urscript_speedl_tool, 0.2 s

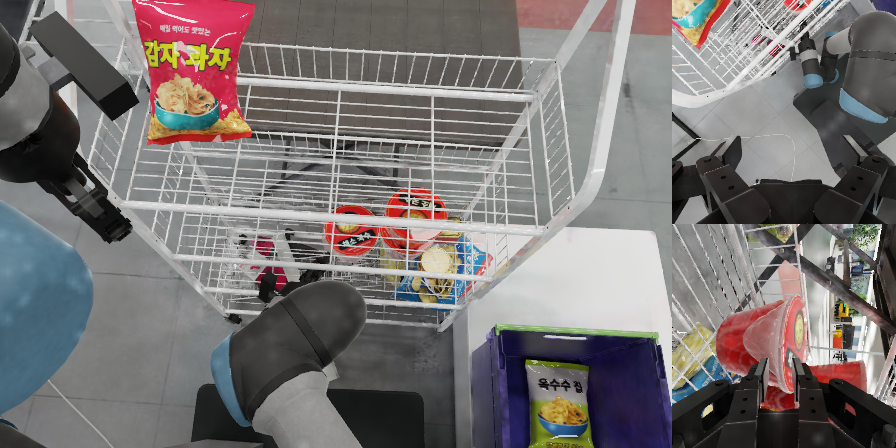R -25 1138 341, 53 35 78, 20 -94 28, 22. L -239 444 197, -3 100 -1, 71 1 -71, 85. Camera 756, 0 93 36, 100 0 0

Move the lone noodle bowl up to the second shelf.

speedl(in_tool([0.000, 0.000, 0.000, 0.00, 0.00, 0.00]), a=5) # right
rq_move(188) # right
speedl(in_tool([0.000, 0.000, 0.000, 0.00, 0.00, 0.00]), a=5) # left
rq_move(0) # left
